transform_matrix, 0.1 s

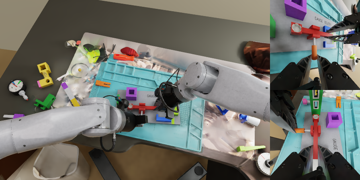R 420 14 40, -6 50 -86, 99 10 -1, 12. L 343 59 37, 29 -46 -84, 8 -86 50, 14. Camera 83 40 790, 47 7 -88, 16 -99 0
right matrix: -0.083 0.995 -0.061 0.420 0.860 0.103 0.500 0.014 0.504 -0.011 -0.864 0.040; gripper: 0.012
left matrix: 0.955 0.077 0.287 0.343 0.209 -0.861 -0.463 0.059 0.211 0.502 -0.839 0.037; gripper: 0.014

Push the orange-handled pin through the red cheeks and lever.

right matrix: -0.082 0.995 -0.063 0.420 0.860 0.103 0.500 0.015 0.503 -0.013 -0.864 0.040; gripper: 0.000
left matrix: 0.954 0.079 0.289 0.349 0.211 -0.862 -0.460 0.060 0.213 0.500 -0.839 0.037; gripper: 0.000
